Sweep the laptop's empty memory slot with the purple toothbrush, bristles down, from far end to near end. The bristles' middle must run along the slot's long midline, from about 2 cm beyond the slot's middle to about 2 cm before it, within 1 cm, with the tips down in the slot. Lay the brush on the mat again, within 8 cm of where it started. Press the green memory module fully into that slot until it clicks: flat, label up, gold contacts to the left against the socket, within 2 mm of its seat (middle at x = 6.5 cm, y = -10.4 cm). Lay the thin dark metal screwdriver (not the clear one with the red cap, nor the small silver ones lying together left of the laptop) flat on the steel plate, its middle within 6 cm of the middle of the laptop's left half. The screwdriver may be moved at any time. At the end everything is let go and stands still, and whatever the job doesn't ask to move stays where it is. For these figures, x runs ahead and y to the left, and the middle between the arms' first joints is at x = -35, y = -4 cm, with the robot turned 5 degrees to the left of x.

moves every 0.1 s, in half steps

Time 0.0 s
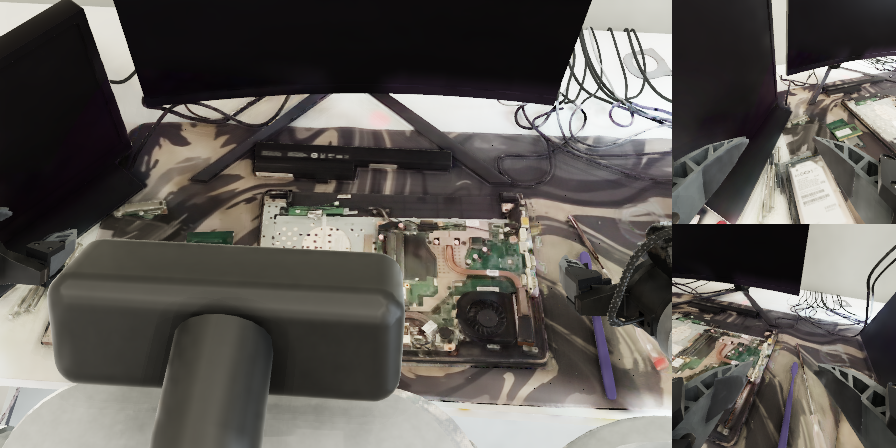C556 R571668352486558580598498519079e554654232 L417668364527558577594502466079e417654241

R506498495495498507494
R513496491488496515494
R523498487482498516486
R525502487479500512489
R521502488481500512485
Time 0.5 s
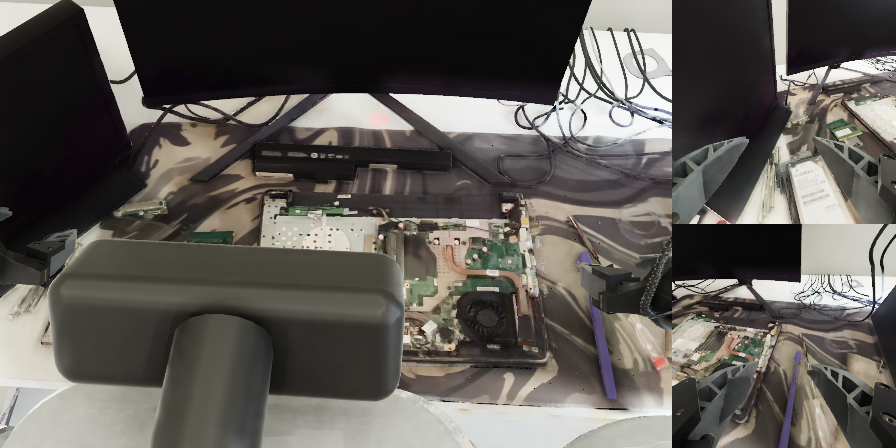C556 R573668350475565571597514521062e565651235 L417668364527558577594502466079e417654241

R521504488481500512490
R520540478465514496473e665350462
R513574468450522483478e658344493
R496592464449524475479e627372520
R490598463452526467489e593414542
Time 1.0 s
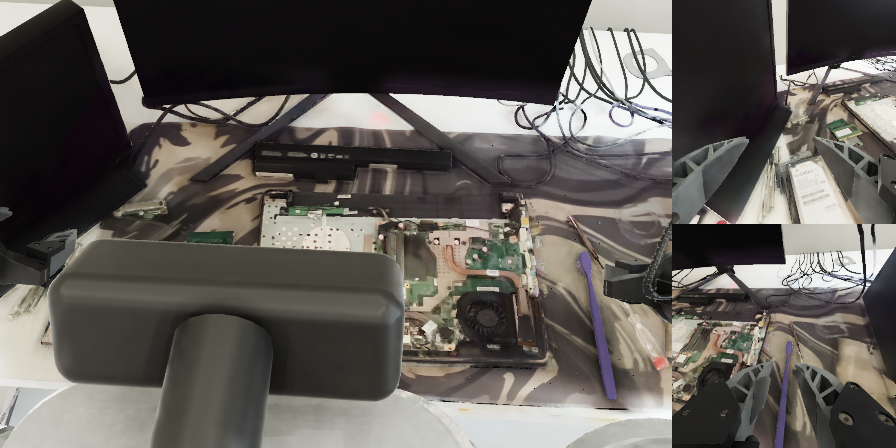C556 R577672349483575564598515509029e586633231 L417668364527558577594502466079e417654241

R488584463461520470491e563444545
R486568467469514473500e545464543
R490538479482506484500e525480529
R489508495
hold
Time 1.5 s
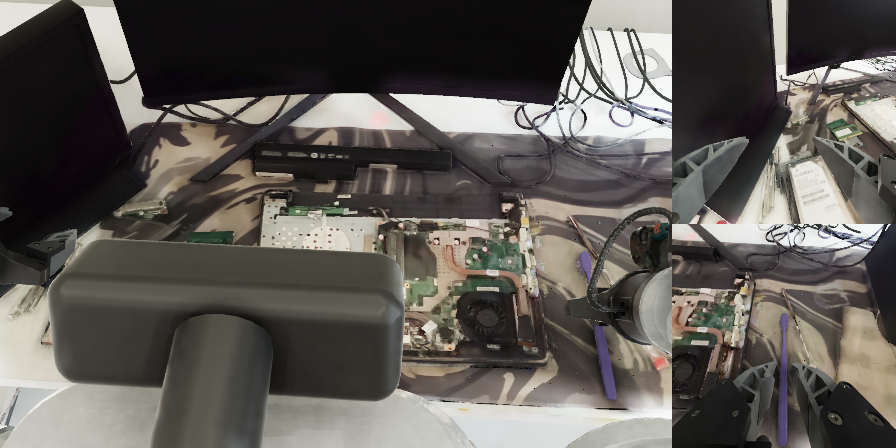C556 R575684345501587550600500498021e595626238 L417668364527558577594502466079e417654241

hold
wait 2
R500514504
R501526508
R501536506e526466521
R501536508e533456527
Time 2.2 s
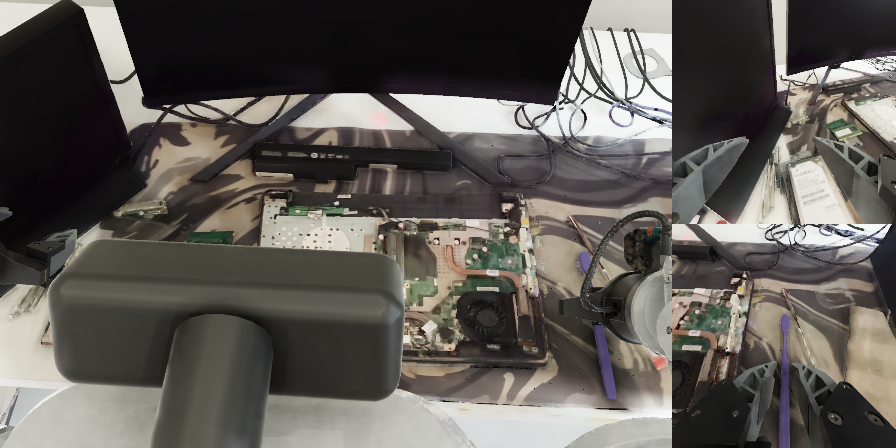C556 R575688347501586551600501497021e598623240 L417668364527558577594502466079e417654241

R502534500
R500526500
R500512504e511482513
R502504502e511480509
R504502498500498498480
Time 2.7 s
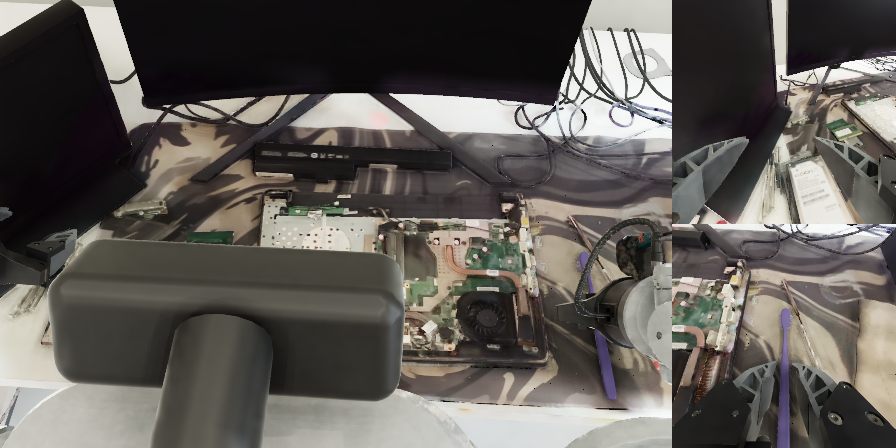C556 R575692347501587550600500498021e601618244 L417668364527558577594502466079e417654241

R502502496500498500480
R502500500500500500492
R502500500500500500492
R500500500500500500492
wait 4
R500480500
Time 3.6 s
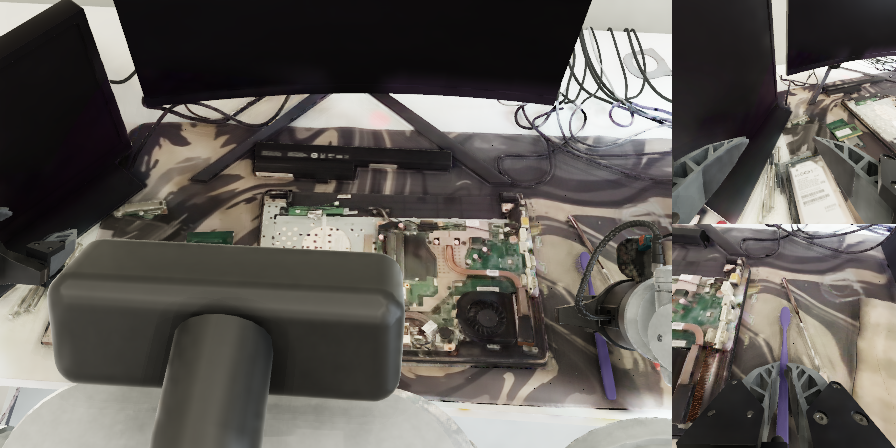C556 R575692347501587550600500499009e602617244 L417668364527558577594502466079e417654241

R500458500
R490434505e515468508
R478422504498500500492e520460520
R441446512494496497492
R407472518492494497492
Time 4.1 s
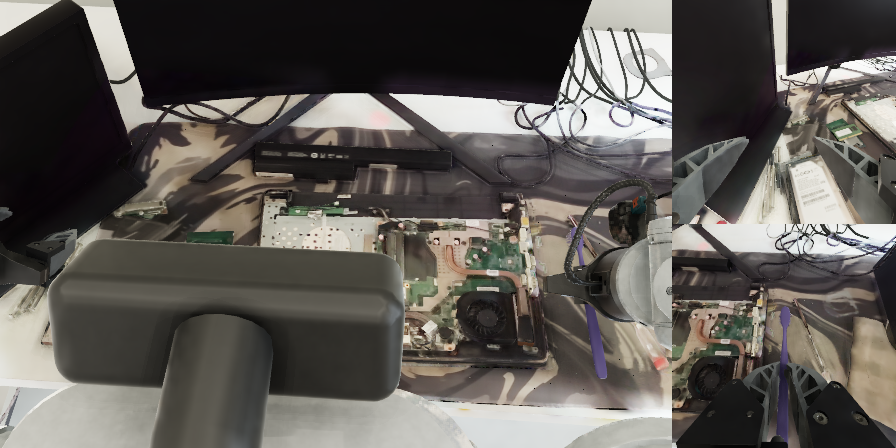C556 R566679348500589546600501498009e604612252 L417668364527558577594502466079e417654241

R383490519490492497492
R364490529488494497492e443650607
R327492539490490503492e418662632
R314490546492488503492e417614658
R347494539496488502492
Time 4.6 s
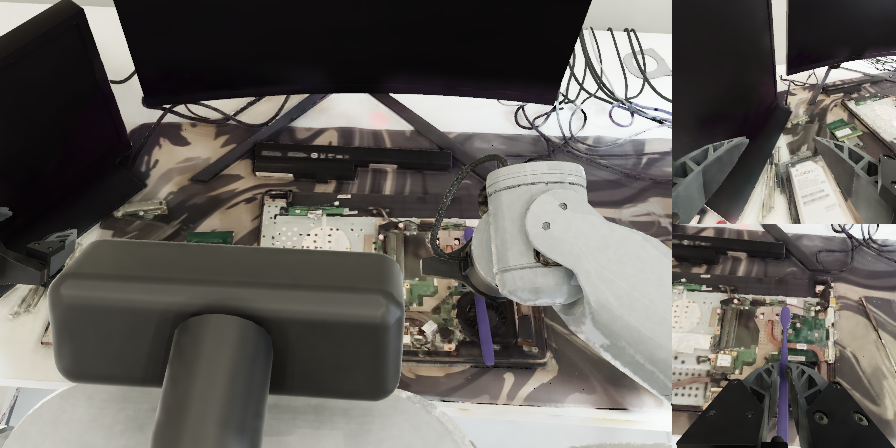C556 R535680352500593536600500501009e595631277 L417668364527558577594502466079e417654241

R397502529500494500492
R439508517
R461506510
R483502506e496490523
R494500503e501490512
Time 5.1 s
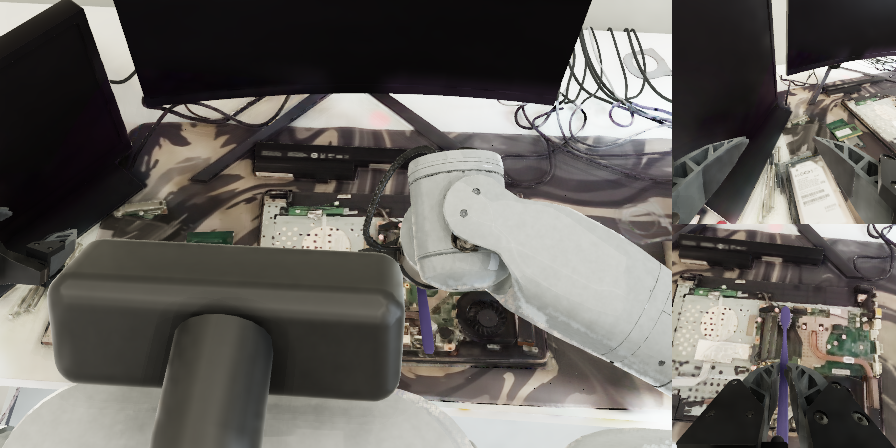C556 R523682355499593536600500502009e589631291 L417668364527558577594502466079e417654241

hold
hold
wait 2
R500510500
R500522500
R498520486
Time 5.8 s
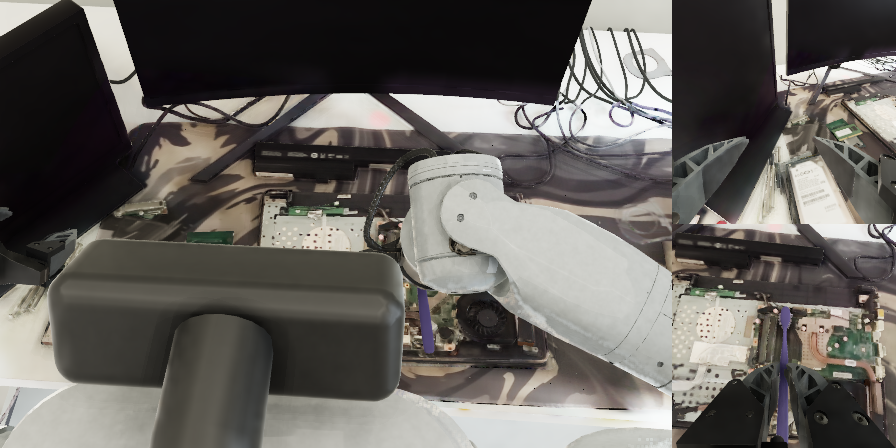C556 R523684355499593536600500502009e590630291 L417668364527558577594502466079e417654241

R497512474e518472502
R497504468e523464504
R503498470
R499498468
R499500468
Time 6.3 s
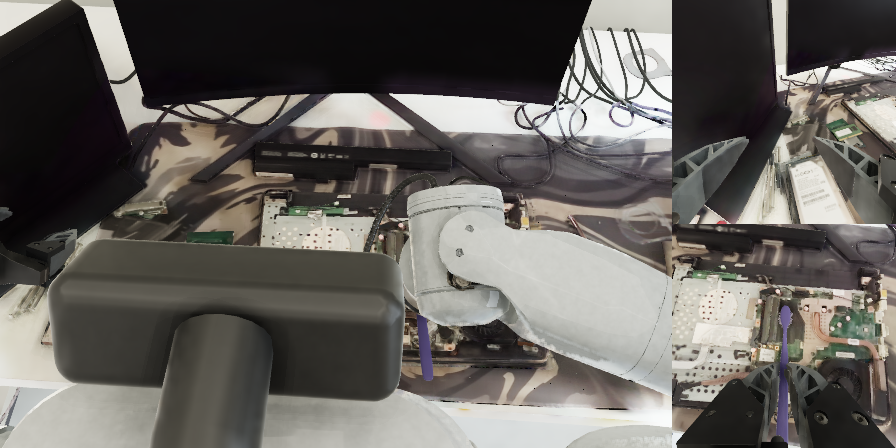C556 R523684349499593536600500502009e593626291 L417668364527558577594502466079e417654241

R499502468e514478497
R499502472e514474500
R503498488
R500498496
hold
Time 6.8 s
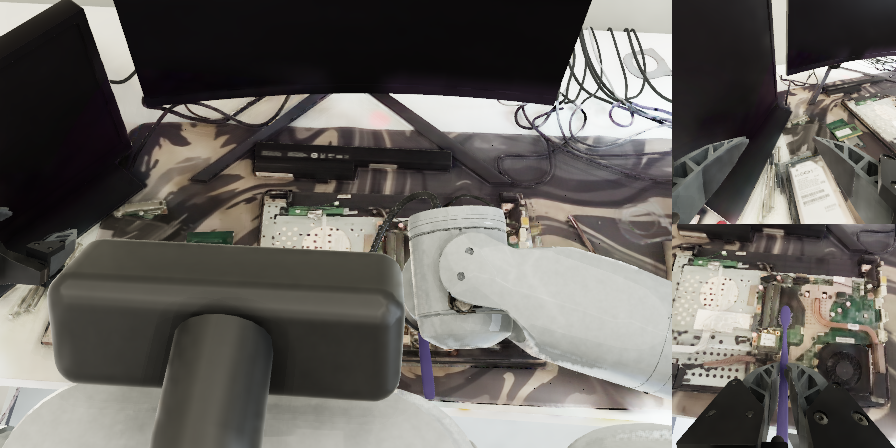C556 R523685343499593536600500502009e595623290 L417668364527558577594502466079e417654241

hold
R504486500
R510472501
R541468508
R568472511e546436459
R602480511506502499492e556418425
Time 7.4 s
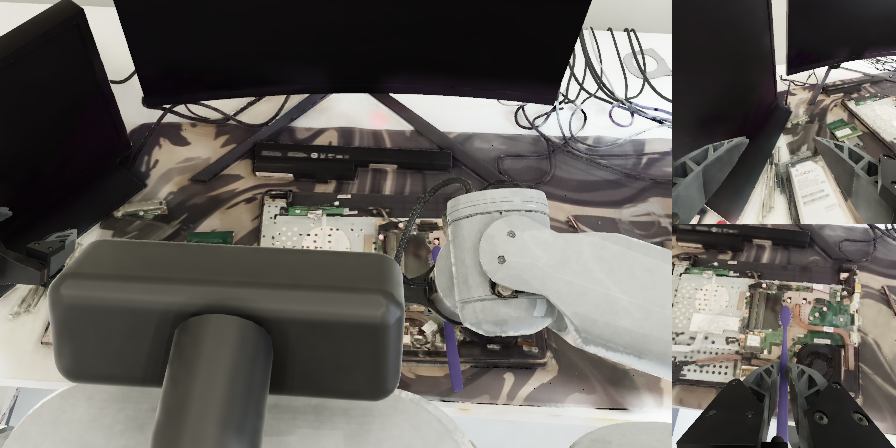C556 R531679344498593536600501503009e601614284 L417668364527558577594502466079e417654241

R622484511510502499492
R634490508512506497492
R635496505514506497492
R625500503512506497492
R619504501510506497492
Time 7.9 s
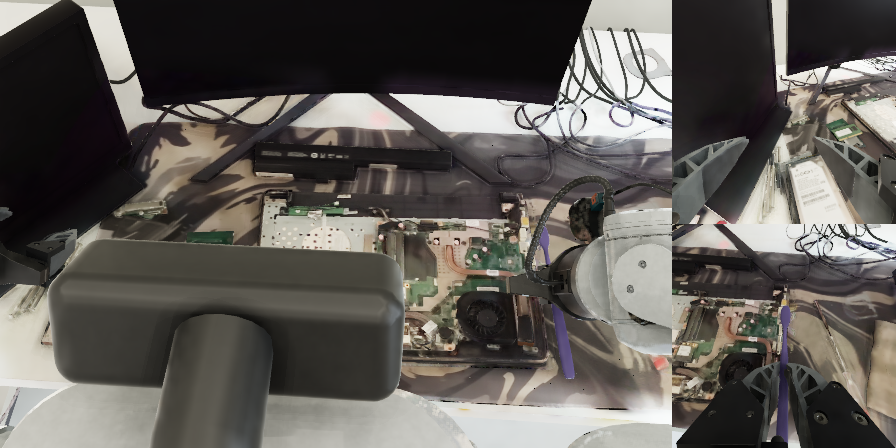C556 R559677347499589546600501501009e609594262 L417668364527558577594502466079e417654241

R586524499508504497492
R564544497504504498492
R527562493
R513570493
R497558492
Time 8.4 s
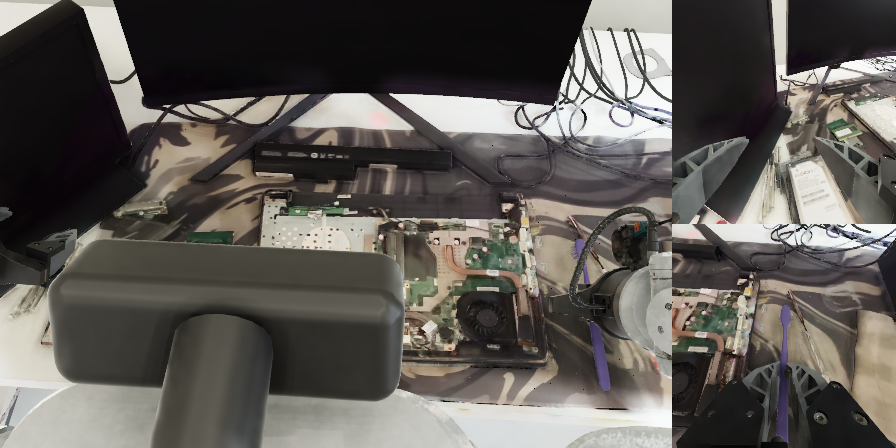C556 R572687348501586551600500499009e609591259 L417668364527558577594502466079e417654241

R497540494
R498518498
R498508496
R500504496500500500514
R500504498500500500511
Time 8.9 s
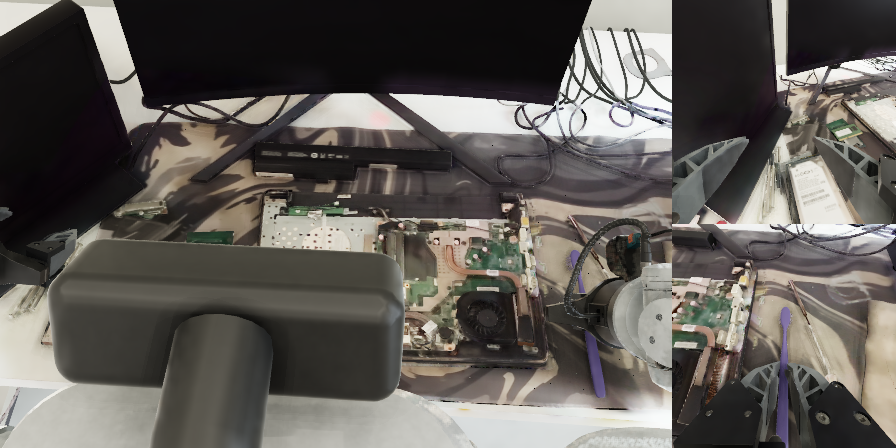C556 R572692347500586550600500499015e609593260 L417668364527558577594502466079e417654241

R498504498498500500508
R498502498
hold
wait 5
R500480500
R500458500
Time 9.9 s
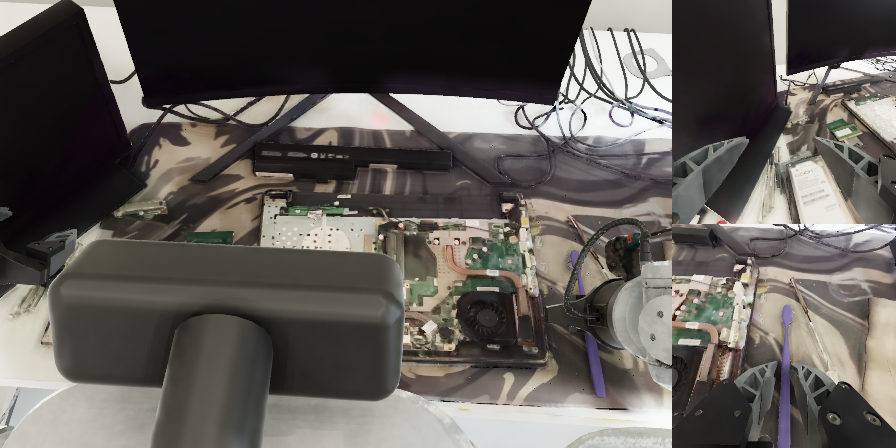C556 R572691346500587549600501499019e609593260 L417668364527558577594502466079e417654241

R507442523502494498500
R510438541500486498500
R520462574500476500500
R529486599498468500500
R529502599498470498500
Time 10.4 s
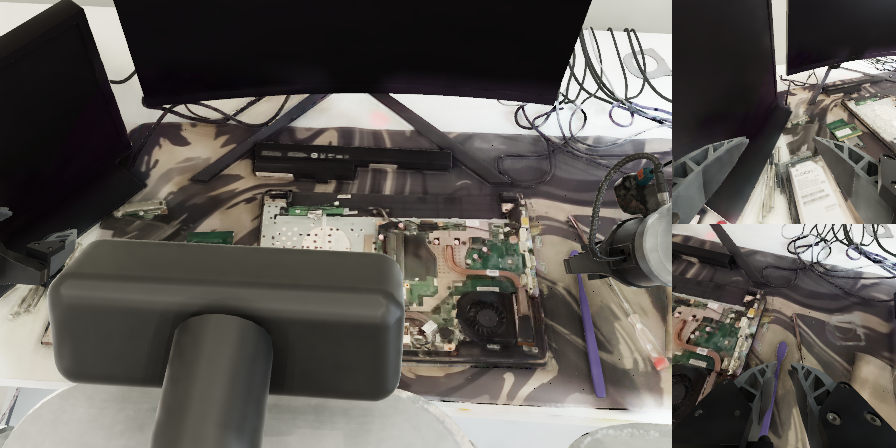C556 R575682358492589545598500517019e609595263 L417668364527558577594502466079e417654241

R524502592500474500500
R513508561498484500500
R508510539500494500500
R500506518
R501502506
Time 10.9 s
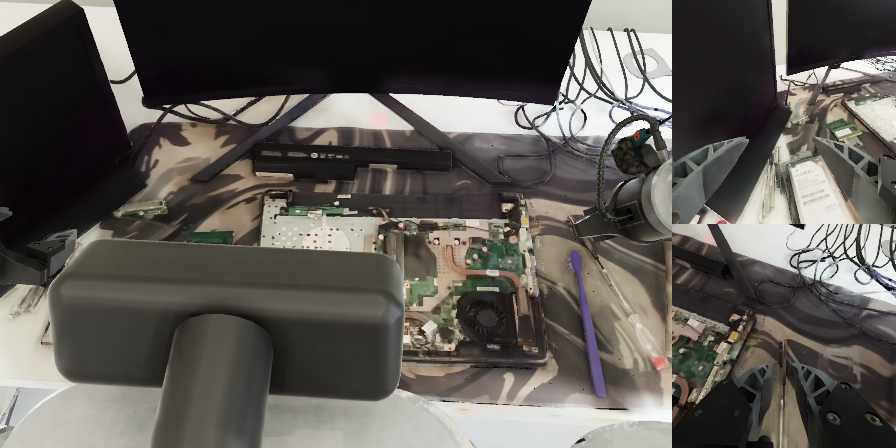C556 R578684372486589543595500530019e607603273 L417668364527558577594502466079e417654241

hold
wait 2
R498520504
R497540508
R495546507
R496540504
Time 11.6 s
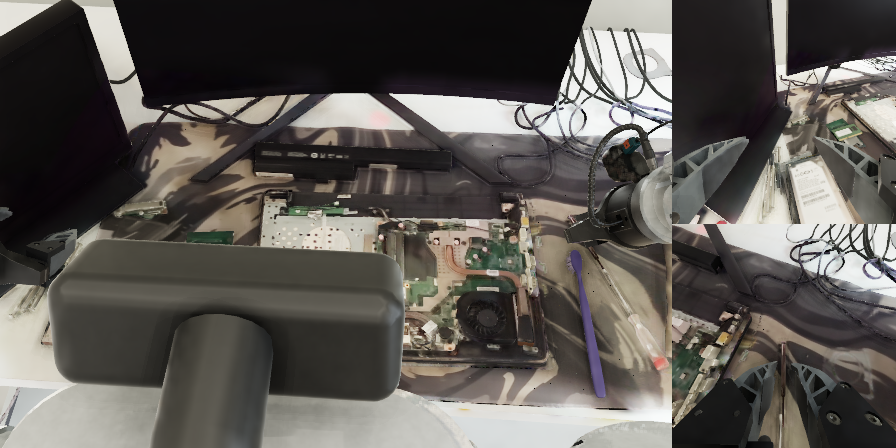C556 R577690374486589544595500530019e606605275 L417668364527558577594502466079e417654241

R498526502498500500492
R498516498498500500492
R500506498500500500495
R500504498
R500502498500500500488
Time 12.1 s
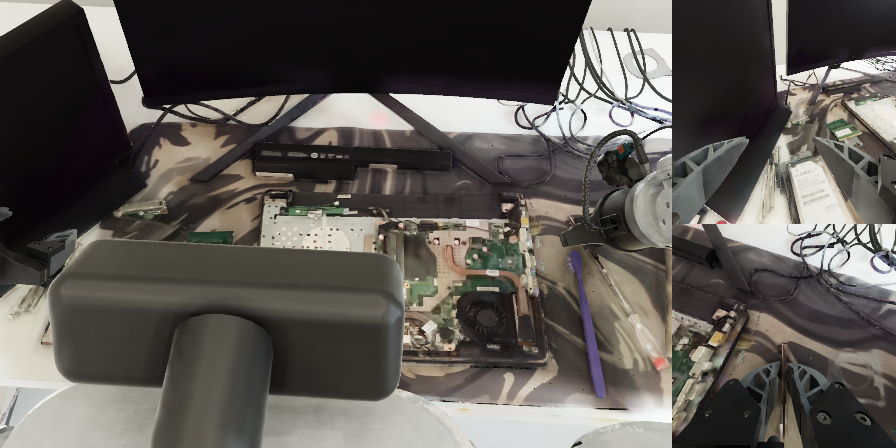C556 R577693374486589543595500530008e606607276 L417668364527558577594502466079e417654241

R502502498500500500489
hold
hold
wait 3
R497498512
R493494527
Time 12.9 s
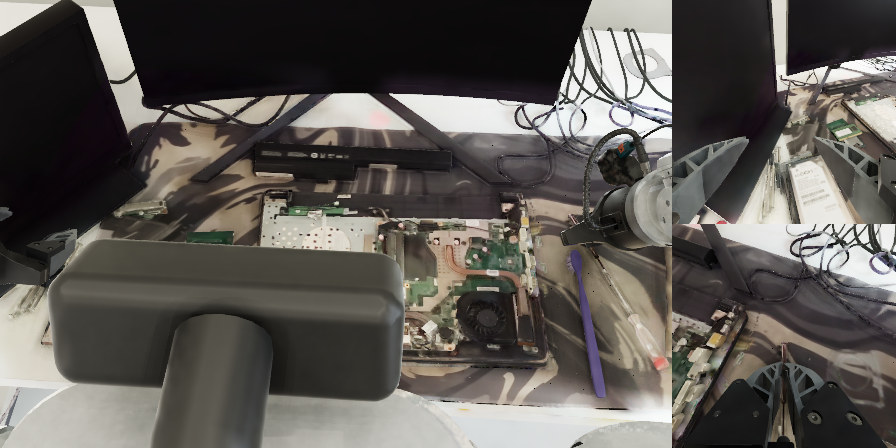C556 R577693376486589543595500530005e606607277 L417668364527558577594502466079e417654241

R493464525
R496434515
R475420513504498500497
R452428507504496500497
R405456500502490502497
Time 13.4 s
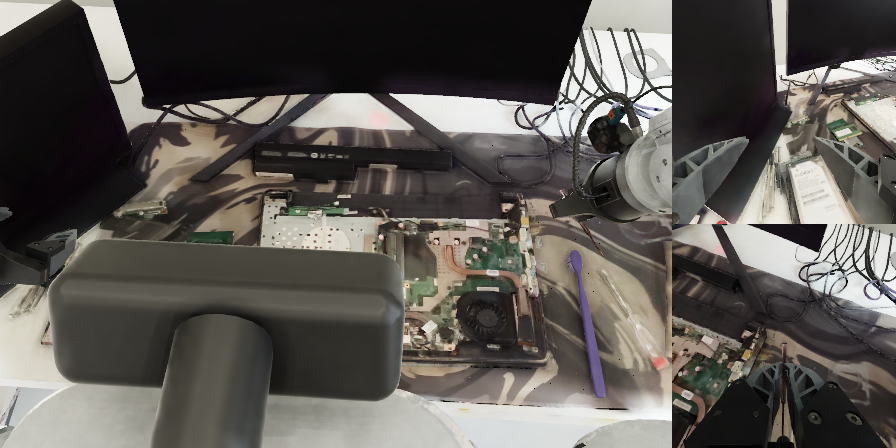C556 R572682376486590542595500531005e606605278 L417668364527558577594502466079e417654241

R377476495502486502497
R352490492502484502497
R354492490502484502497
R350494488500482502497
R354494488502484502497
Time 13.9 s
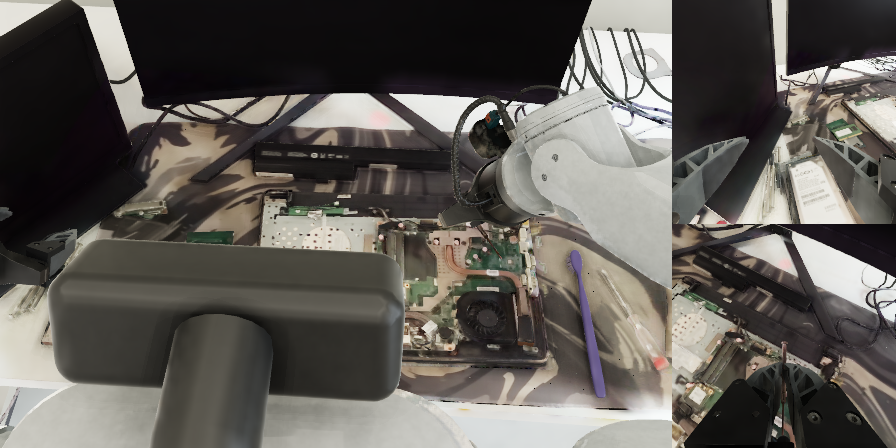C556 R536679373481590540590499543005e599614290 L417668364527558577594502466079e417654241

R350496488502486502497e451526572
R350500488500486502497e444522578
R356504493502490502497
R363508497502494502497
R393524496
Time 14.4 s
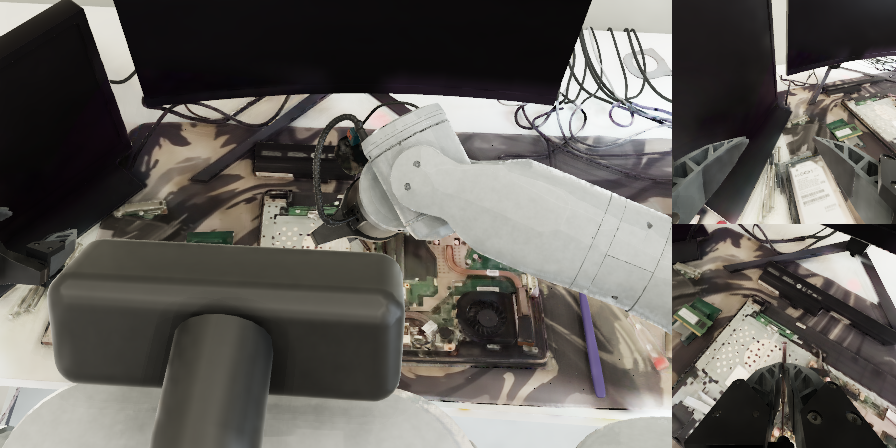C556 R502682371478589539587500550005e584622306 L417668364527558577594502466079e417654241

R419534499e448510542
R462538500e475498525
R486528503
R501512506
hold
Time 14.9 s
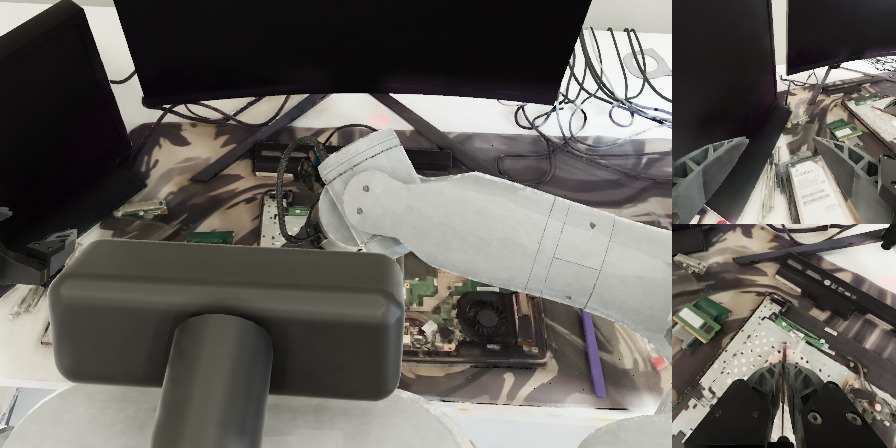C556 R494689370478589539586500550005e578624311 L417668364527558577594502466079e417654241

R498498502500500500514
R498498502500500500512
R498498502500500500509
hold
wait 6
R500480500 L510498499491502493500
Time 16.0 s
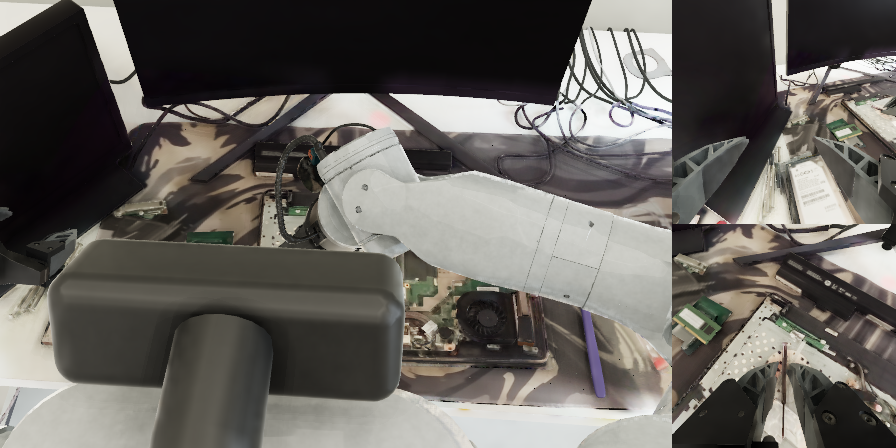C556 R494689370478590538586500550016e579623311 L417668364527559576594500466079e417654241

R500460500 L520498500483504488500
R516436500 L523496504485504490500
R536426496 L523498504489502493500
R577444488504498502500e572444460 L520502502493504495500
R557474490e557454468 L512500503492502497500
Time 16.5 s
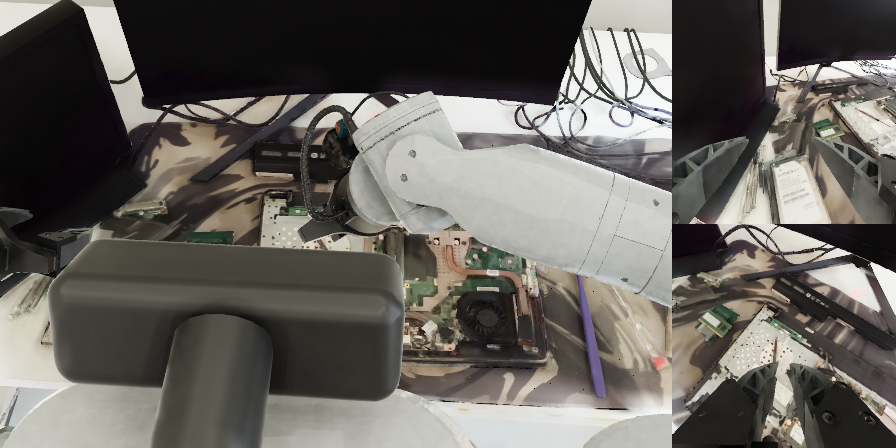C556 R503676368476589539586500551016e588615306 L422667364534563569593490464079e410653246

R579490483 L512500503488500497500e346400489
R599486471502496502500 L528508497473500495500e317374516
R634486471 L545518491461502492500e319360552
R635488465502498500500 L563534489453498497500e346374587
R635488465 L573544488448492504500e384402615
